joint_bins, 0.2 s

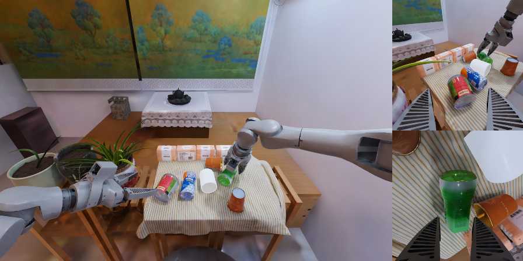R joints -2 -47 -89 -93 -37 -2 62, 495 -183 53, 41 -2 -91, 54 81 22, 74. L joints 103 30 -26 -136 -17 42 -47, 309 216 155, 66 -55 -51, -65 -76 0, 118. Base. Camera -120 30 646, 86 -2 -51, -2 -100 1

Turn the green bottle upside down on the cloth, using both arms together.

129 134 123 137 129 126 122 156 128 128 128 128 128 128 128 252 128 128 128
